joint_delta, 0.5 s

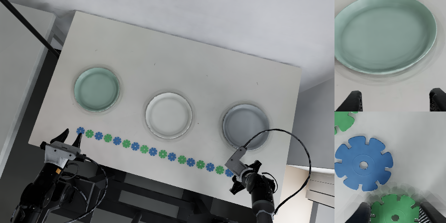R joints -7 91 -33 2 37 -71, 219 -314 15, 1 0 -100, 89 -45 1, 31. L joints -3 16 -5 0 19 0, 185 293 139, 86 3 -51, -1 -100 -7, 43. Camera 224 -37 986, 15 6 -99, 29 -96 -1

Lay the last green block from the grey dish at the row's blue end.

R500505500500499509496 L500500500500500500501
